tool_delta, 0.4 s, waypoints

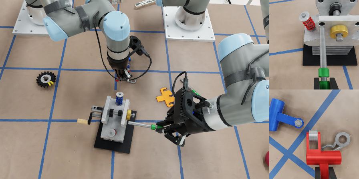R -12 758 493, 5 100 5, 64 1 -77, 12. L 119 614 223, -56 82 10, 16 -1 99, 16. Camera 799, 6 87 50, 100 -6 0

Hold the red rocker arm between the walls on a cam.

R448567331506511461488 L500500500500500500489
